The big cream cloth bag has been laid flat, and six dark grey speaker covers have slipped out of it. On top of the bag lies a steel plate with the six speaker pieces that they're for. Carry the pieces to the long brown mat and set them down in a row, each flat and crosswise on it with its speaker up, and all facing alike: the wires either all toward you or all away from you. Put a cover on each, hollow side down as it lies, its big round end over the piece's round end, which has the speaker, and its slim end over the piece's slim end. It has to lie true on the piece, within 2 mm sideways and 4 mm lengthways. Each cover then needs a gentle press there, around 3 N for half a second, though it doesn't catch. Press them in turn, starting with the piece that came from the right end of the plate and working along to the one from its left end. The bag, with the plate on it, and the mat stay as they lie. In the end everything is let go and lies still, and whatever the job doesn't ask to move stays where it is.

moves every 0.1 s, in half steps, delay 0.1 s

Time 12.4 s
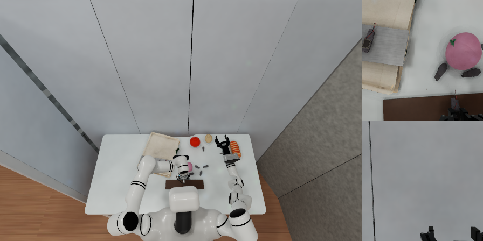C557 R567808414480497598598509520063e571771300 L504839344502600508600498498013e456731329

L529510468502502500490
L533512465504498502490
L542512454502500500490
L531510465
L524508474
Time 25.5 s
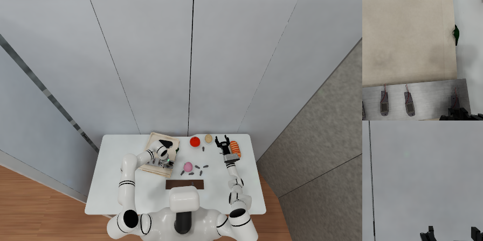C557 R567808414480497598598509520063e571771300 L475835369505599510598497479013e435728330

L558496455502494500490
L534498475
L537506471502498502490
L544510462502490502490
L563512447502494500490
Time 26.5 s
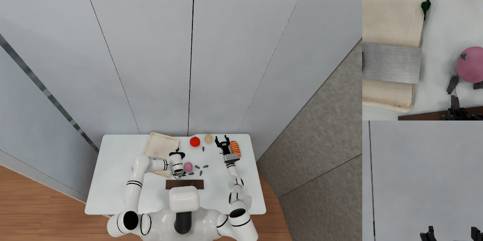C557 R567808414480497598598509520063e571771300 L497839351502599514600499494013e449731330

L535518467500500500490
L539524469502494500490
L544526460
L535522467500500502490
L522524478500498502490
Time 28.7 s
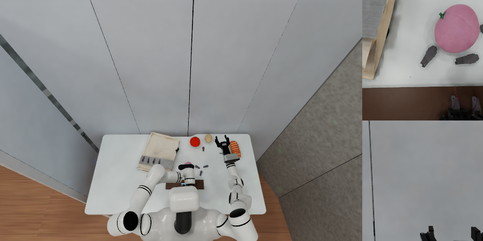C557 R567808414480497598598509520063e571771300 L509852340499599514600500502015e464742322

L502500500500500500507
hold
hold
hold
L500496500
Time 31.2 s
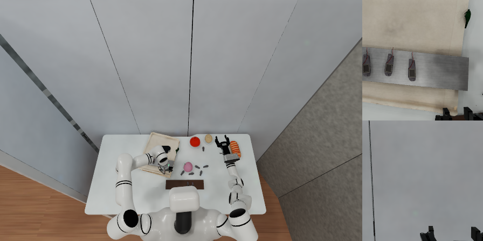C557 R567808414480497598598509520063e571771300 L470833361503600507600497494028e428727329

L456498522
L466500519
L473500516498500500500
L479500512
L481500508
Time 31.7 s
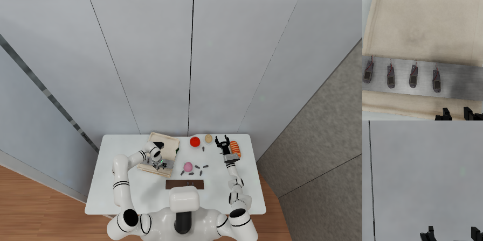C557 R567808414480497598598509520063e571771300 L462834366504600505600497493028e425727328

L485500507
L485500509
L485498509
L485498509498500500500
L489500507
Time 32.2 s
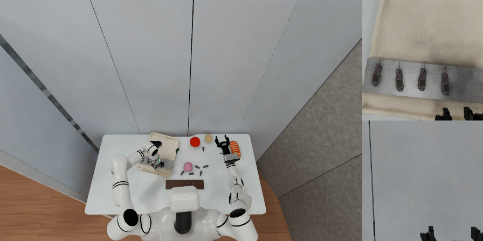C557 R567808414480497598598509520063e571771300 L458834368504600505600497493028e424728328

hold
L504500498
hold
hold
L501504512
L502508526
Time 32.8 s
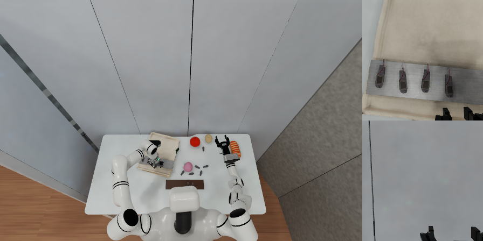C557 R567808414480497598598509520063e571771300 L457834369504600504600497493028e425729328

L505512529
L508514525
L506514519
L507512515
L507510513
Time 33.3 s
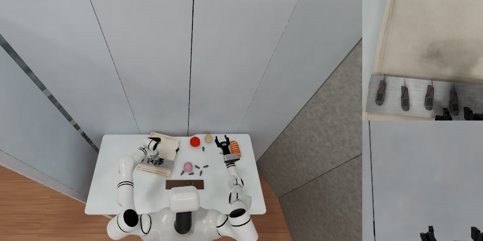C557 R567808414480497598598509520063e571771300 L457837376504600505600497493028e432732329

L505506509
L506506503
L504510502
L504510502500500498493
L504508500500500498493
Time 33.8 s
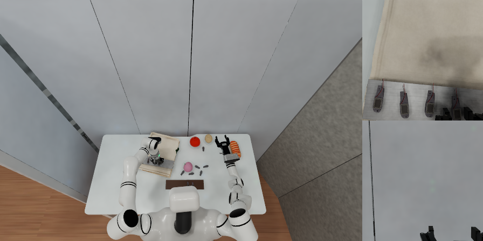C557 R567808414480497598598509520063e571771300 L457840377504600504600496493026e436734329

L502506500500500500492
L500504500500500500495
L502502500500500500494
hold
L500502500502500500484
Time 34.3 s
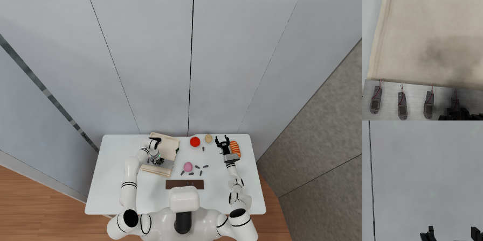C557 R567808414480497598598509520063e571771300 L458841377504600504600496494015e437735329

L500500502502500500486
L498500502500500500488
L498500502500500500488
L500500500500500500488
hold
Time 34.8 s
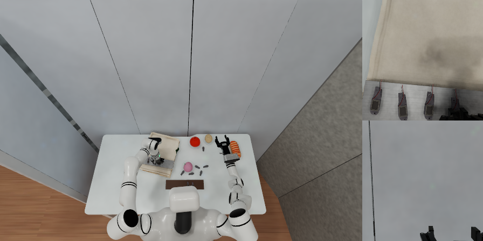C557 R567808414480497598598509520063e571771300 L458841377504600505600496493013e436735329

hold
hold
L500488500
L500476500
L515468485502498502490
L531464471
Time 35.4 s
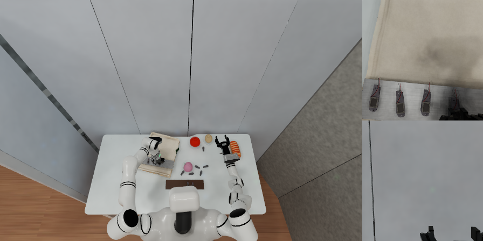C557 R567808414480497598598509520063e571771300 L460837375504600505600496495013e434733329

L544472462504500500490
L543480466506498503490
L545484468
L547490466504502502490
L550498462
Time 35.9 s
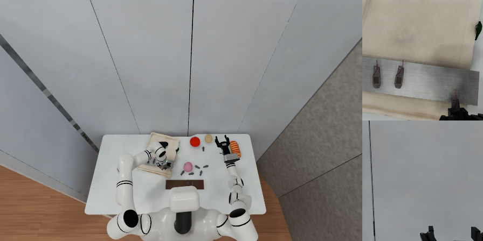C557 R567808414480497598598509520063e571771300 L472833364502600507600498498013e432727330

L552500462502502500490
L554508461502500500490
L554514459504500502490
L554516459
L552520460
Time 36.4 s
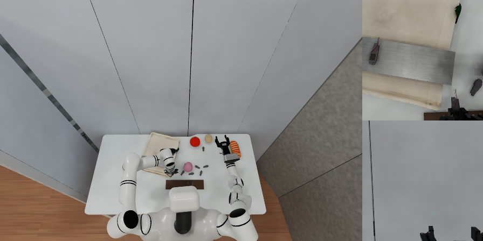C557 R567808414480497598598509520063e571771300 L484835354501600509600499500013e439728331

L552526460502500500490
L550528458
L550530460
L543532466502502502490
L539528467
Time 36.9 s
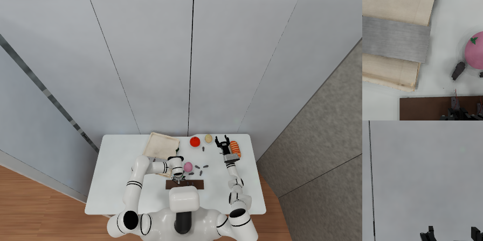C557 R567808414480497598598509520063e571771300 L495843345500599510600499501013e448733329

L530522475e525530486
L519522486e515532485
L507526489
L507524491500498500490
L507520495
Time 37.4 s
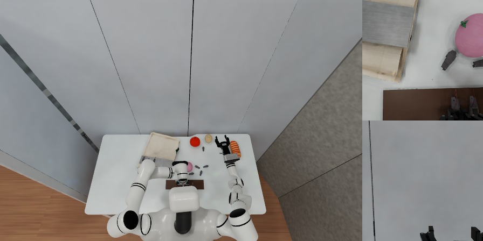C557 R567808414480497598598509520063e571771300 L500848341500599511600500501013e454739326

L505516494
L505514494
L505514494
L504510496
L502508498
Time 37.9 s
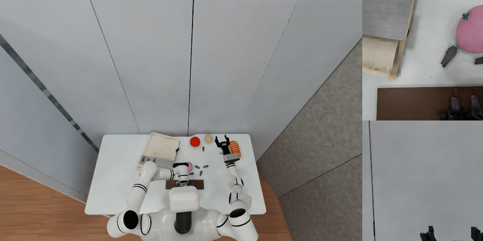C557 R567808414480497598598509520063e571771300 L501852340500599511600500501013e455742325

L502508500
L500506500
hold
hold
hold
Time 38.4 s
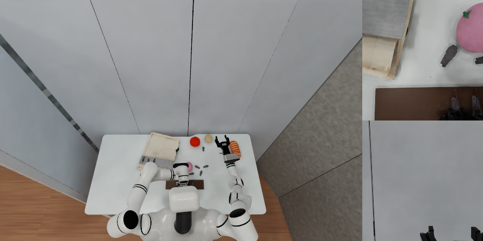C557 R567808414480497598598509520063e571771300 L501853340500599511600500501013e456742325

L500500500
L500498500
L500498500502500502514
L500498500502500502510
L502498500500502500507
L506500499
L504500498
hold
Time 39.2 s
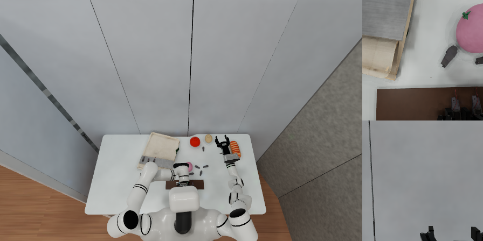C557 R567808414480497598598509520063e571771300 L501852340499599511600501501021e456742325

L502496498
L502490498
L500480502
L495470508502504500500
L476460520502506498507
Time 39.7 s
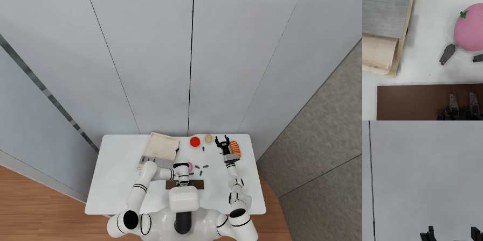C557 R567808414480497598598509520063e571771300 L501849339500599510600500499022e453739326

L455454534502506498507
L429448548502506500500
L421446551502506498500
L423456551502502498500e419470505
L432464544502502498500e432478498
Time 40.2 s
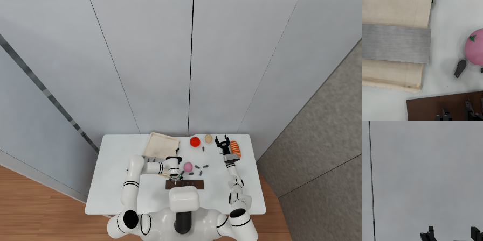C557 R567808414480497598598509520063e571771300 L487837348503599511600498492028e438731330

L439472535500502500500
L438478537500502500500
L438480539502504498500
L438484537502504498500
L438490537
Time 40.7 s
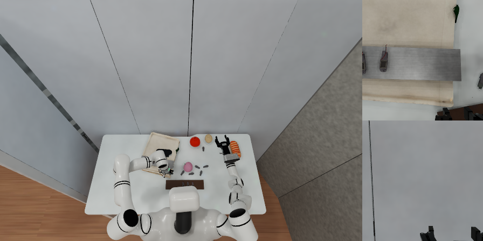C557 R567808414480497598598509520063e571771300 L472832356505599511599497485028e424726328

L436494538500502498500
L438496537500504498500
L437502536500502500500
L443508533500502500500
L451508528500502498500
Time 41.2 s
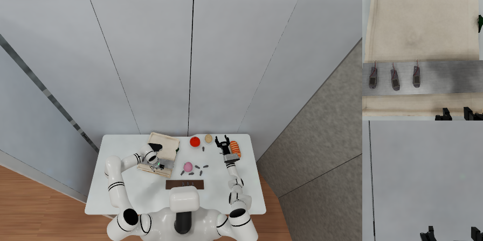C557 R567808414480497598598509520063e571771300 L456832366506599511598496481028e416726325

L464506521
L468504517500500498500
L477504514
L479504512
L485502511502500500500
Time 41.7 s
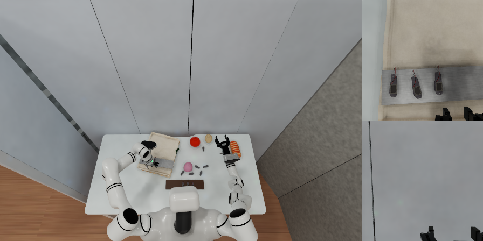C557 R567808414480497598598509520063e571771300 L449834370507599511598495479028e414727324

L489502507
L487502509500502500500
L485502511
L489502507
L496502502
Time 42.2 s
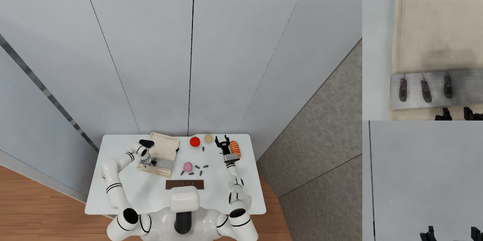C557 R567808414480497598598509520063e571771300 L446834372507599511597495478028e413728323

hold
hold
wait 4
L505504512
L508508525
L513512529
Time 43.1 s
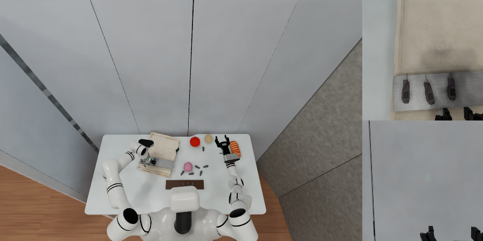C557 R567808414480497598598509520063e571771300 L445835374507599511598495479028e416729324

L514514525
L512514519
L513510515
L511508513
L509504511
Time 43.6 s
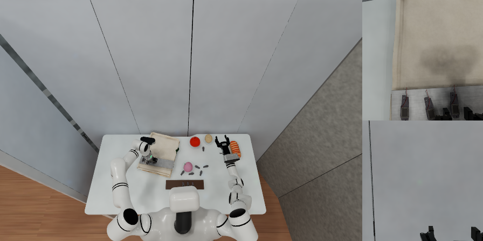C557 R567808414480497598598509520063e571771300 L447838379507599511598495479028e423733326

L506506505
L504510502
L504510502500502500493
L504508500500500498493
L504504500502500498492
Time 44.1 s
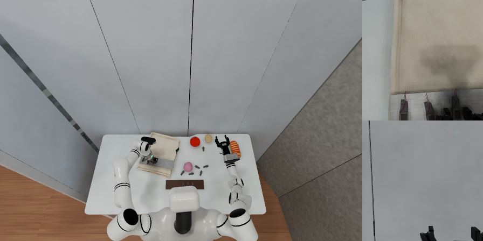C557 R567808414480497598598509520063e571771300 L448841380508599511597495478022e425735326

L500504502502500500495
L500502500500500500494
L500502500
L502502498500500500484
L504502498500500500486
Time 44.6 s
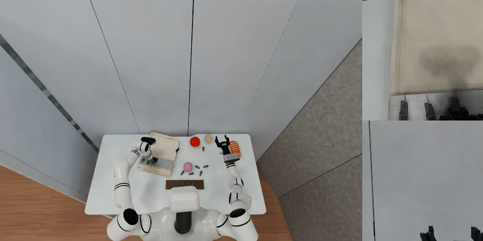C557 R567808414480497598598509520063e571771300 L448841380508599511597495478013e425735326

L500500500500502500488
L500500500500500500488
L500500500500500500488
hold
hold
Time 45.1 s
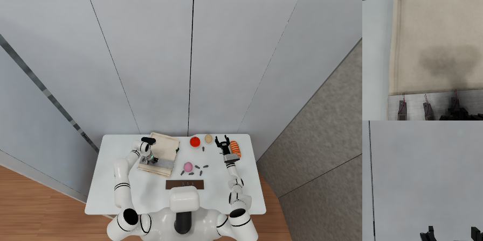C557 R567808414480497598598509520063e571771300 L448841380508599511597495478013e424735326

L500486500500498500490
L500472500500496502490
L513456487502494502490
L533446473504492502490
L539450465504494502490
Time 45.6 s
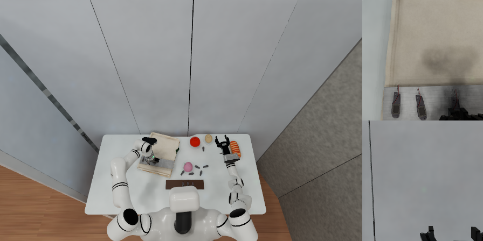C557 R567808414480497598598509520063e571771300 L453834375507599511598494483013e421730326

L537456469506496503490
L541462468506496503490
L524474484
L528484480504498502490
L539490467502492502490
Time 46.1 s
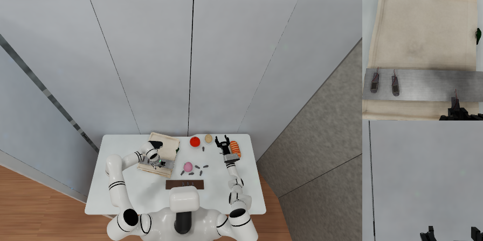C557 R567808414480497598598509520063e571771300 L462827366505599514599497490013e420723327

L556488457502496502490
L534492475
L534504475502502502490
L539516465504494502490
L558520453502496500490
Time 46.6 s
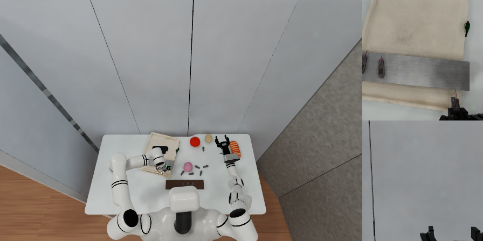C557 R567808414480497598598509520063e571771300 L473828357502599516600498496013e425723329

L537512473
L532520475
L537534469502496502490
L550540458
L535526473
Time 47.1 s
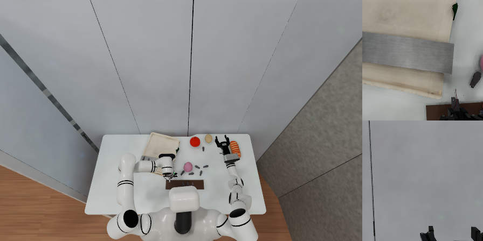C557 R567808414480497598598509520063e571771300 L483835348501599516600499498013e434729330

L528528476502500500490
L532538477502496500490
L537540467
L530532475500500500490e527544484
L520528484502498502490e520542484
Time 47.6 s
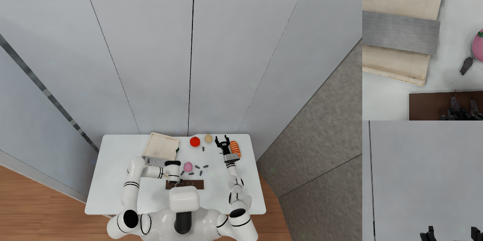C557 R567808414480497598598509520063e571771300 L490843342501598517600499500013e442737328

L509530487
L507526493500496500490
L506520497
L504516496
L504514496
